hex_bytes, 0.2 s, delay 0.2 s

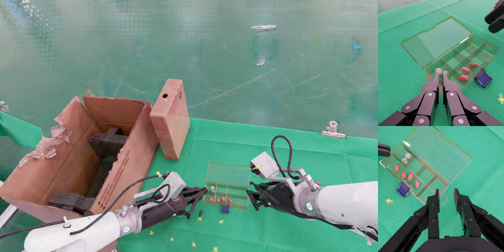R 111 667 308, -31 81 49, 84 -1 54, 25. L -40 685 323, 70 52 49, 58 0 -82, 4. Camera 725, -9 75 66, 99 12 0

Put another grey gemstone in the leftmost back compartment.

70E90179680F754802BE87FC7FE7FA800800800F74
